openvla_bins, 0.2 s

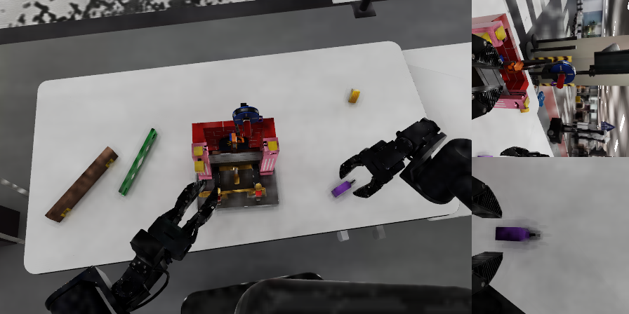R 307 68 886, -24 45 86, 56 79 -25, 43. L -60 70 721, 54 -71 45, 84 52 -18, 21. Camera 925, 0 -36 -93

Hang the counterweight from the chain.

127 129 133 124 133 130 109 128 128 128 128 128 128 56
